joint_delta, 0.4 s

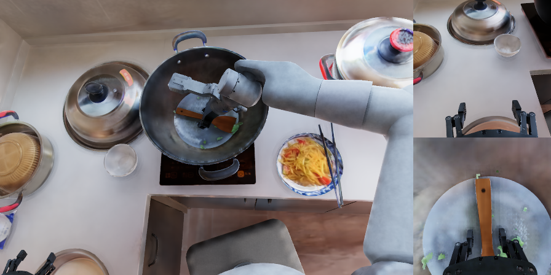R joints 91 36 -104 -87 89 48 4, 516 -56 83, 28 38 -88, 80 -60 0, 40. L joints 59 33 -79 -126 -41 42 -61, 259 425 208, 76 -31 -57, -37 -93 1, 70. Camera 146 -56 874, 36 1 -93, -31 -94 -13

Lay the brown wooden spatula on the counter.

R508497485501509490499460
